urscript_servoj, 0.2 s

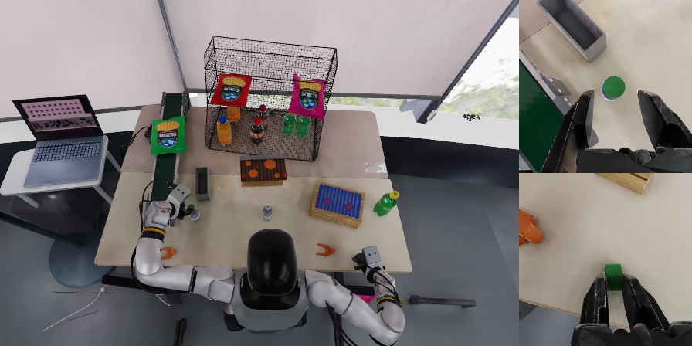R joints 56 -66 -18 -2 53 -2 29, 137 -357 20, 64 14 -76, 23 -97 2, 13. L joints -55 102 -54 2 -66 37 -45, 296 286 145, 47 -33 -82, -60 -80 -2, 41. Camera -146 44 1126, 51 -2 -86, -1 -100 2
servoj([0.9734, -1.1461, -0.3221, -0.0398, 0.9184, -0.0416, 0.5087]) # right
rq_move(215) # right
servoj([-0.9674, 1.7866, -0.9373, 0.0366, -1.1502, 0.6456, -0.7910]) # left
rq_move(127) # left

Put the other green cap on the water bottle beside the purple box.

servoj([0.9960, -1.1516, -0.3434, -0.0527, 0.9303, -0.0361, 0.5106]) # right
rq_move(255) # right
servoj([-1.0065, 1.7893, -0.9180, 0.0055, -1.1360, 0.6959, -0.8262]) # left
rq_move(126) # left
